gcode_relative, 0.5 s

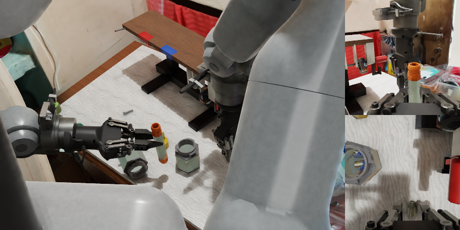R 425 -195 49, -1 1 -100, 78 -63 -1, 27. L 381 -40 152, 15 -97 -21, -99 -15 1, 20. Camera -123 -199 736, 69 16 -70, 12 -99 -12

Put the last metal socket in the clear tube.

T1 G91 G1 X1.4 Y-1.1 Z-4.2 A0.2 B-0.3 C-2.3 S18.1
T2 G91 G1 X0.0 Y0.0 Z0.0 A0.0 B0.0 C0.0 S7.0
